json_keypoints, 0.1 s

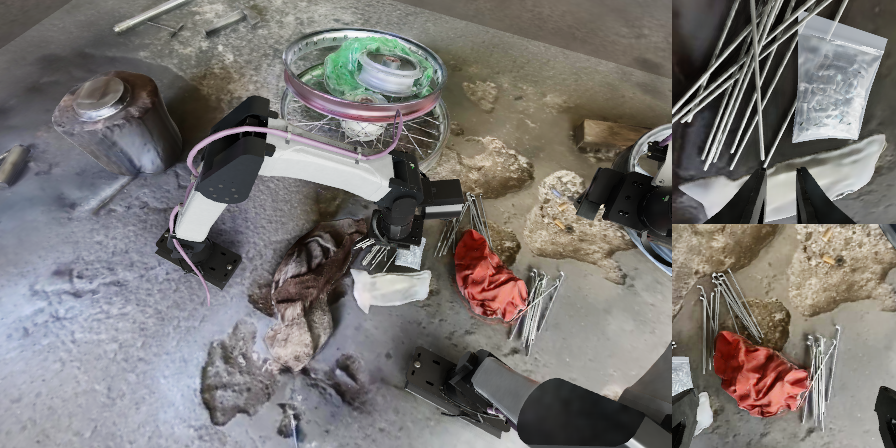R 284 -358 311, 46 0 -89, 0 -100 1, 90. L 203 -86 75, 3 -12 -99, 24 -96 12, 15. Camera -87 -87 714, 39 19 -90, 45 -89 0
{"right": {"points": [228.7, -357.7, 417.8, 283.9, -303.3, 311.0, 284.1, -412.9, 311.5]}, "left": {"points": [199.1, -72.0, 194.1, 206.8, -102.8, 77.1, 198.5, -69.3, 72.9]}}

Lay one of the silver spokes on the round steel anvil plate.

{"right": {"points": [228.7, -357.7, 417.8, 283.8, -303.3, 311.1, 284.1, -412.9, 311.6]}, "left": {"points": [200.5, -80.7, 172.1, 207.2, -104.2, 53.3, 198.3, -70.9, 51.3]}}
